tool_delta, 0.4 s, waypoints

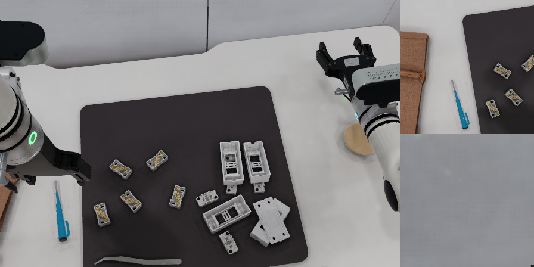R 267 681 534, -12 23 97, 99 -4 13, 62. L -193 557 221, -2 100 8, 100 2 -1, 62. Camera 789, 0 89 46, 100 0 0

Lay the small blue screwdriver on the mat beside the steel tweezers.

L450455595501502471500
